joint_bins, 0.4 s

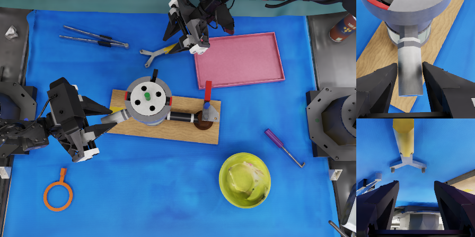R joints -36 28 6 51 46 87, 211 10 64, -24 58 -77, -93 -38 0, 37. L joints -22 -19 56 66 34 -95, -19 144 139, 28 -68 -68, -92 -38 0, 24. Camera -129 7 668, 21 -3 -98, 1 -100 3

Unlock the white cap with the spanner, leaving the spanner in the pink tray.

128 129 127 128 129 128 144 128 128 128 128 128 128 0
